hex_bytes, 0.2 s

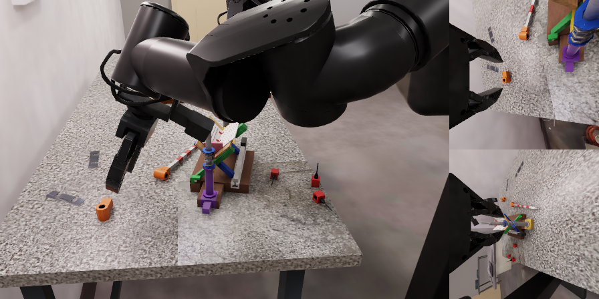R 10 335 937, -10 71 -70, 99 0 -15, 37. L -213 413 623, -40 92 3, -11 -2 -99, 72. Camera 499, 0 48 88, 100 0 0

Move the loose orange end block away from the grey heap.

800800800800800800A307E482688A7EF8277B8493
